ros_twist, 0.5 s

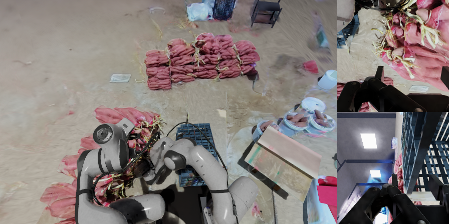R 450 17 331, 55 -84 0, 1 1 -100, 53. L 343 283 740, 45 -1 -90, 0 100 -1, 89. Camera -93 77 1508, 61 -3 -79, -7 -100 -1

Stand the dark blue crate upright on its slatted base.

right_twist: {linear: {x: 0.026, y: -0.099, z: -0.021}, angular: {x: 0.00, y: 0.02, z: 0.01}}
right_gripper: {position: 0.053}
left_twist: {linear: {x: 0.000, y: 0.000, z: 0.000}, angular: {x: 0.00, y: 0.00, z: 0.00}}
left_gripper: {position: 0.089}
